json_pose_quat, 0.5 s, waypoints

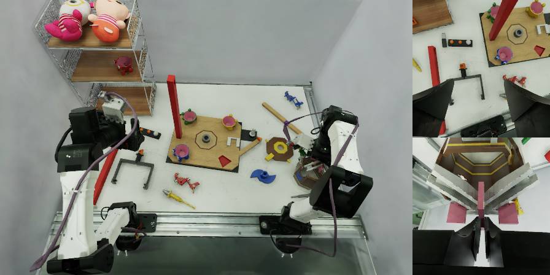R 201 -463 165, -12 -24 -96, 90 -43 0, 5. L 235 274 295, 76 -31 -57, -31 -95 10, 86. Camera -160 31 953, 51 -2 -86, 1 -100 3
{"right": {"position": [0.201, -0.463, 0.165], "rotation": [0.071, 0.839, 0.527, -0.113], "gripper": 0.005}, "left": {"position": [0.235, 0.274, 0.295], "rotation": [0.117, 0.879, -0.115, 0.448], "gripper": 0.086}}

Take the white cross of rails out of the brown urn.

{"right": {"position": [0.197, -0.462, 0.171], "rotation": [0.073, 0.839, 0.527, -0.113], "gripper": 0.000}, "left": {"position": [0.235, 0.274, 0.294], "rotation": [0.113, 0.879, -0.115, 0.449]}}
